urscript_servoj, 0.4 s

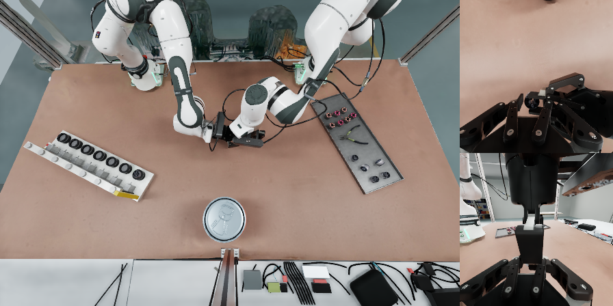R joints 78 46 -37 -111 143 113 -140, 455 97 142, 13 97 -22, 99 -14 0, 36. L joints -27 26 -18 -108 10 131 -40, 462 99 139, -1 0 -100, -16 -99 0, 50. Camera 818 25 943, -33 -2 -94, 0 100 -2
servoj([1.3669, 0.8006, -0.6469, -1.9368, 2.4890, 1.9643, -2.4490]) # right
rq_move(153) # right
servoj([-0.4734, 0.4558, -0.3148, -1.8782, 0.1753, 2.2857, -0.7049]) # left
rq_move(112) # left

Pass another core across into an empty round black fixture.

servoj([1.3578, 0.8087, -0.6426, -1.9500, 2.5100, 1.9673, -2.4605]) # right
rq_move(255) # right
servoj([-0.4434, 0.3774, -0.3230, -1.9037, 0.1426, 2.2363, -0.6635]) # left
rq_move(111) # left
